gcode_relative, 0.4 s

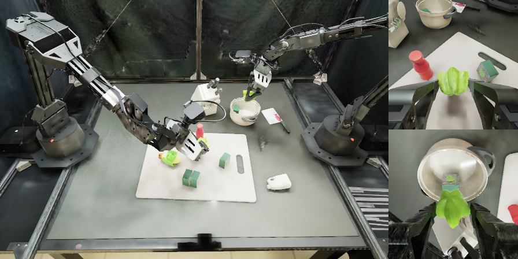R 160 -179 114, 12 38 -92, -96 28 -1, 45. L -43 1 66, 44 -62 -66, -81 -59 2, 43. Camera -546 27 626, 72 -1 -70, -1 -100 0

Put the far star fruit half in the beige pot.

T1 G91 G1 X0.3 Y0.0 Z0.0 A0.0 B0.0 C0.0 S0.0
T2 G91 G1 X-0.2 Y-0.1 Z-0.2 A0.0 B0.0 C0.0 S0.0
